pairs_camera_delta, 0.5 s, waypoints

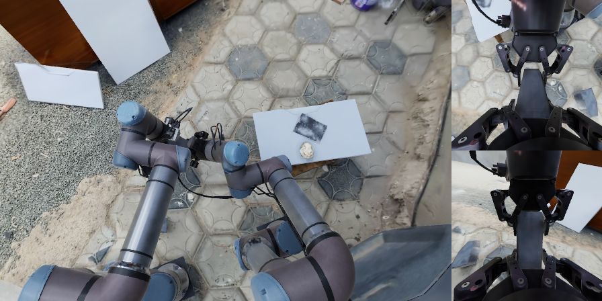R -154 -10 1086, -63 -6 77, 32 -93 18, 59. L -205 -32 1073, 23 25 94, -29 94 -17, 73. Camera 1343, 0 -32 -95

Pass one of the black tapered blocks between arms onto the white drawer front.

R: position x=+4 y=-1 z=-1 rotation rx=+0.1 ry=+0.1 rz=+0.1 grip=-41 | L: position x=-14 y=+2 z=-34 rotation rx=-0.7 ry=-0.2 rz=+0.1 grip=+15
